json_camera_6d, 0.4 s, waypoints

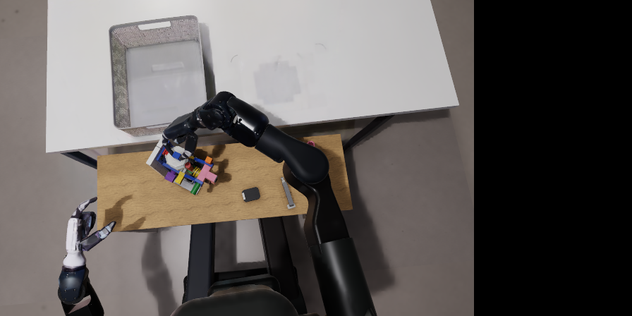R -160 -3 908, -30 90 31, -87 -39 29, 19, tips -54 91 159, -59 132 171, -48 91 112, -66 101 104, -85 106 97. L -340 139 871, 83 -55 4, -54 -83 -16, 66, tips -5 81 164, -6 165 170, 13 109 112, 26 107 111, 47 108 113. Camera 1061, -1 -22 -97
{"right": {"position": [-0.160, -0.003, 0.908], "rotation": [-0.386, 0.180, -0.905, -0.871, -0.393, 0.294], "gripper": 0.019, "thumb": [-0.054, 0.091, 0.159], "index": [-0.059, 0.132, 0.171], "middle": [-0.048, 0.091, 0.112], "ring": [-0.066, 0.101, 0.104], "little": [-0.085, 0.106, 0.097]}, "left": {"position": [-0.340, 0.139, 0.871], "rotation": [-0.120, -0.113, 0.986, -0.539, -0.827, -0.160], "gripper": 0.066, "thumb": [-0.005, 0.081, 0.164], "index": [-0.006, 0.165, 0.170], "middle": [0.013, 0.109, 0.112], "ring": [0.026, 0.107, 0.111], "little": [0.047, 0.108, 0.113]}}

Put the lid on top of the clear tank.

{"right": {"position": [-0.164, -0.006, 0.910], "rotation": [-0.379, 0.183, -0.907, -0.872, -0.398, 0.284], "gripper": 0.000, "thumb": [-0.054, 0.091, 0.159], "index": [-0.059, 0.132, 0.171], "middle": [-0.048, 0.091, 0.112], "ring": [-0.066, 0.101, 0.104], "little": [-0.085, 0.106, 0.097]}, "left": {"position": [-0.340, 0.139, 0.871], "rotation": [-0.120, -0.113, 0.986, -0.540, -0.826, -0.160], "gripper": 0.072, "thumb": [-0.005, 0.081, 0.164], "index": [-0.006, 0.165, 0.170], "middle": [0.013, 0.109, 0.112], "ring": [0.026, 0.107, 0.111], "little": [0.047, 0.108, 0.113]}}
